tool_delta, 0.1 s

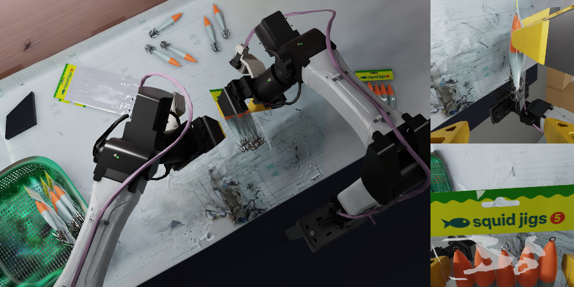R 49 890 309, -61 75 -26, 68 66 32, 90. L -16 823 219, 62 74 27, 68 -67 30, 58. Camera 1059, 0 97 26, 100 0 0

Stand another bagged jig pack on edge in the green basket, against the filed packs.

R504490505509501505485 L502510514497500502499
